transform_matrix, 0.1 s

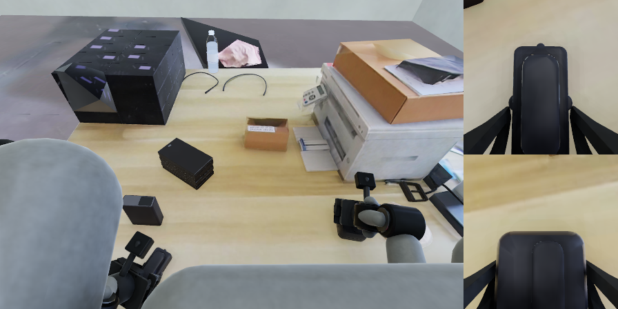R 408 -292 23, 56 -11 -82, -18 -98 1, 72. L 242 257 17, 49 -24 -84, -43 -90 1, 55. Base. Camera 64 57 622, 70 -1 -72, -1 -100 0
right matrix: 0.806 -0.184 0.563 0.408 -0.148 -0.983 -0.110 -0.292 0.573 0.006 -0.819 0.023; gripper: 0.072
left matrix: 0.761 -0.431 0.485 0.242 -0.357 -0.903 -0.242 0.257 0.542 0.011 -0.840 0.017; gripper: 0.055
base: 0.000 0.000 0.000

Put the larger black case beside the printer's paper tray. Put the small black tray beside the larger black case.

right matrix: 0.814 -0.182 0.552 0.403 -0.145 -0.983 -0.109 -0.291 0.562 0.009 -0.827 0.036; gripper: 0.063
left matrix: 0.757 -0.430 0.492 0.245 -0.355 -0.903 -0.244 0.256 0.549 0.010 -0.836 0.035; gripper: 0.046
